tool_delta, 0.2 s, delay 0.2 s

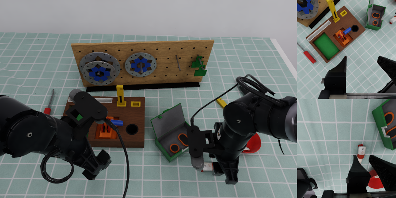R 187 512 208, -1 100 -2, 2 2 100, 40. L -112 426 201, 25 92 30, 75 1 -66, 87. Camera 551, 2 78 63, 100 -3 0

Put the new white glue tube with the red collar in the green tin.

R498501505500499499501 L500500500500500500501
